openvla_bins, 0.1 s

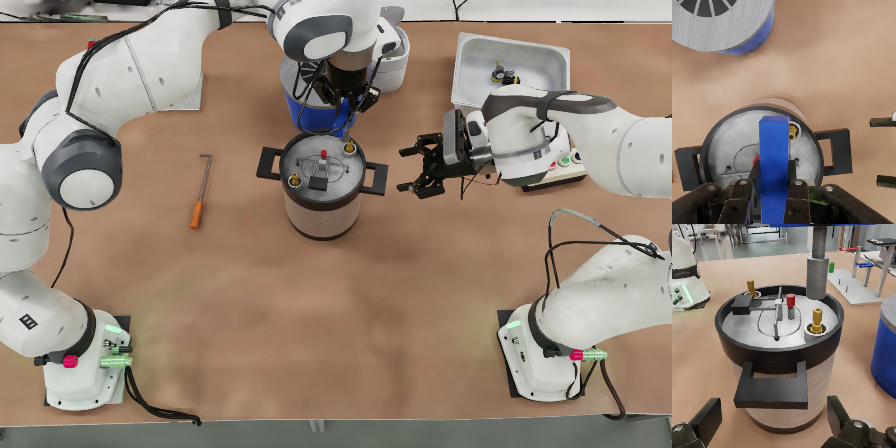R 140 -120 1192, -87 12 48, 11 -90 43, 87. L 18 -230 1105, -2 43 90, 96 26 -10, 23. Camera 1250, 2 -42 -91

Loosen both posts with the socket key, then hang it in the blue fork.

129 129 129 128 130 129 255 130 129 129 128 135 142 0
